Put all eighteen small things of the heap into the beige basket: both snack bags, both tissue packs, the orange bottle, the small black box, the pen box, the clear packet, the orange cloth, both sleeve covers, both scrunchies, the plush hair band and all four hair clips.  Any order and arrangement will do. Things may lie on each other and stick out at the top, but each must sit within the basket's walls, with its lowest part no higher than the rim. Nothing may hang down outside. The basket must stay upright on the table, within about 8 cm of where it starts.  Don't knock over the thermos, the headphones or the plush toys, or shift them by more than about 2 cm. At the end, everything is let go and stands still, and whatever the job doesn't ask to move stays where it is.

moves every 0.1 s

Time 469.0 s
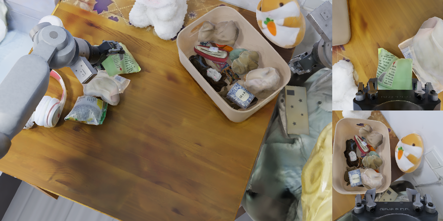C570 R581718362497592539579478557064e594597259 L470783395542583537428555458061e408695284

hold
L499485500
L500470500
L511453503498493496490
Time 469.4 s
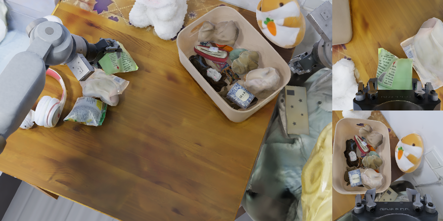C570 R581718362497592539579478557064e594597259 L468777395540584536429554455061e407694284

L522446502495487493490
L532452500494486492490
L536459500494486492490
L540470498494486492490
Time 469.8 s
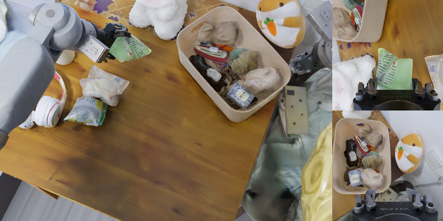C570 R581718362497592539579478557064e594597259 L479761395540584537446554436061e408692286

L541473499494486491490
L540478499493486492490
L539480499493486492490
L526487499496491495490
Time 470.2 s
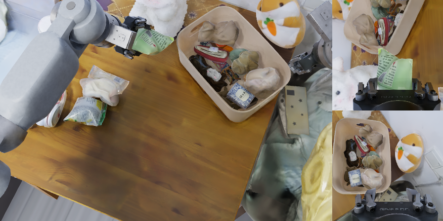C570 R581718362497592539579478557064e594597259 L493753394541583537466552422061e416693289

L524489499496491495490
L530488499494487493490
L528489498496492494490
L526491499496492495490
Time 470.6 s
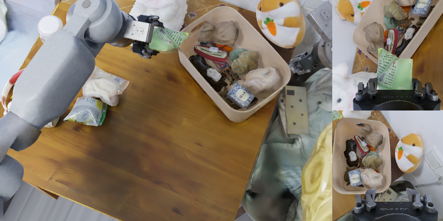C570 R581718362497592539579478557064e594597259 L501751393542583537479549415061e421694290

L529490500494487494490
L529490498496492495490
L527491500496492494490
L529493502494487493490
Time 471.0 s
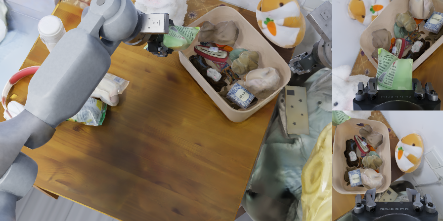C570 R581718362497592539579478557064e594597259 L511749393541583538499542409061e428694291

L529493499495492495490
L528495498495492495490
L529497501494488494490
L531497498496491494490
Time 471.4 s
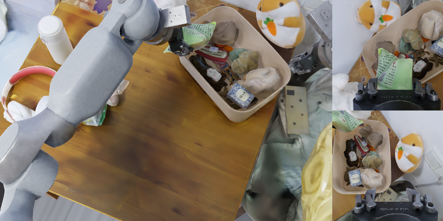C570 R581718362497592539579478557064e594597259 L521748393542583538513535407061e437694292

L530504497495492495490
L527510500494489495490
L532510497494491494490
L519514498497494496490
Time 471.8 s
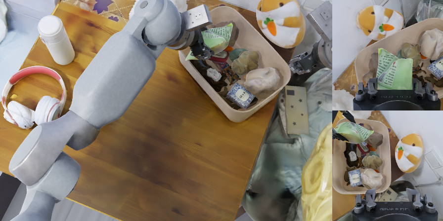C570 R581718362497592539579478557064e594597259 L534751392543582537528527408061e447696291

L506518501498496498490
L503518500498497499490e502501500
L505512500e500498501
L501511500499499500490
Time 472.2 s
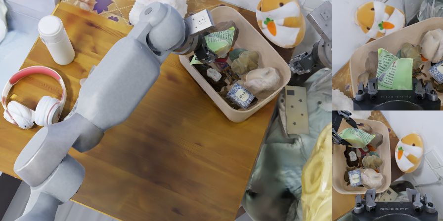C570 R581718362497592539579478557064e594597259 L536757392544582537531525408061e449697291

L499511500
L499511499499498500490
L500511499
L500511498
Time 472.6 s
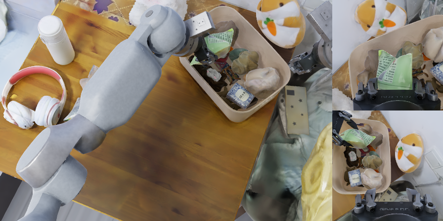C570 R581718362497592539579478557064e594597259 L536759393543582538533525409061e450697291

L501510497498499499490
L500510497e497498501
L500509497e496497502
L496506500
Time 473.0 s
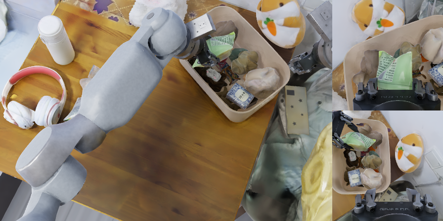C570 R581718362497592539579478557064e594597259 L537761392544582537533523408061e450697291

L496504501
L495504501
L496503501
L496503501
L496503501
L496502501
L497502500
L497502500
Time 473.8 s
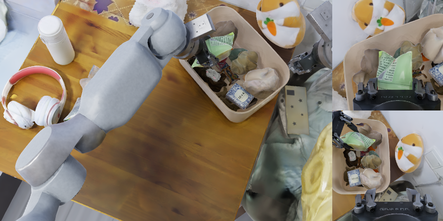C570 R581718362497592539579478557064e594597259 L537761392544582537533523409061e450697291

L498502500
hold
hold
L499501500500500500516
L499501500500500500516
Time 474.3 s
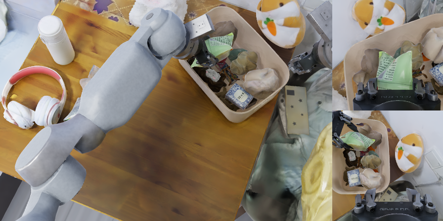C570 R581718362497592539579478557064e594597259 L536762392543582536534523409067e450697291

L499501500500500500514
L503496501
L505495500
L504495500
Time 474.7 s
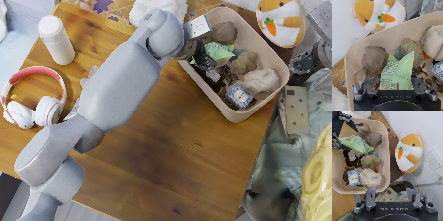C570 R581718362497592539579478557064e594597259 L535763392543583536534523409075e449697291

L504497500
L494487495500501501500
L484477490499502502500
L473480489499504504500
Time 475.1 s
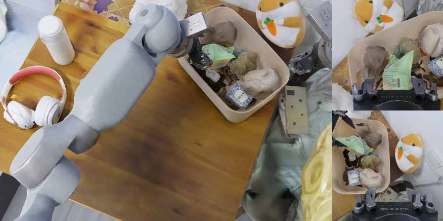C570 R581718362497592539579478557064e594597259 L530757390541584535530524408075e446698290

L471490487498504503500e490515491
L472494485497505502500
L476496494499504503500
L476499496499504504500
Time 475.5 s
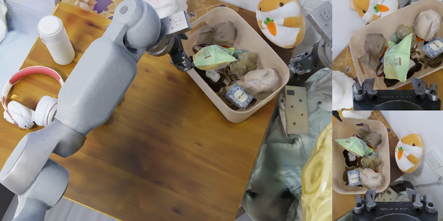C570 R581718362497592539579478557064e594597259 L520756385540587530523522405075e440701289

L472503491498507505500
L460504493498507506500
L473503495499504504500
L476503495498505504500
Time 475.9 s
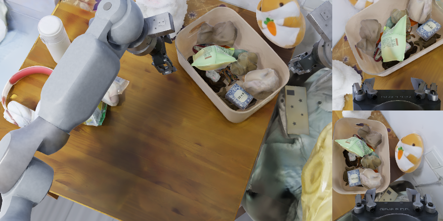C570 R581718362497592539579478557064e594597259 L509757383536590525514521403075e433699289

L471505491497507505500e478486505
L460507494497507506500e473484504
L471506496498505505500
L476506494497505504500
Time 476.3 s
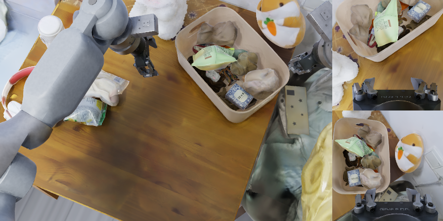C570 R581718362497592539579478557064e594597259 L497759380532593518503518402075e426694291

L470508492497507504500
L460509493496507505500
L473507495497504504500e484485503
L476506495497505504500e485483503
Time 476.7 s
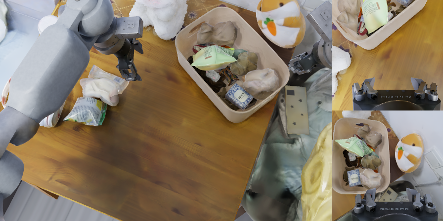C570 R581718362497592539579478557064e594597259 L487761378530595512495514401075e421691291

L466508494497507505500
L459510492496507505500
L472507495497504503500
L475506495497504503500e489488501
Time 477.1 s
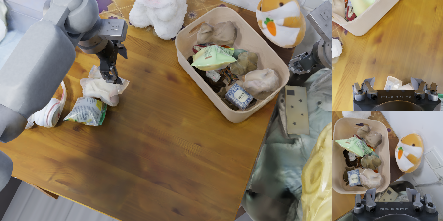C570 R581718362497592539579478557064e594597259 L475764375525597505484509402075e417687291

L469507493497506503500e487486501
L460509494497506504500
L471508494497504503500
L480507495498503502500
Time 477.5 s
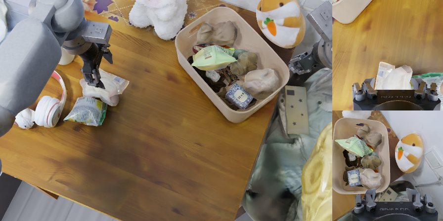C570 R581718362497592539579478557064e594597259 L464767373521598500476506403075e413684292

L482506496498503502500e493490501
L480507496498502502500e492488501
L482506498
L486505497499501501500
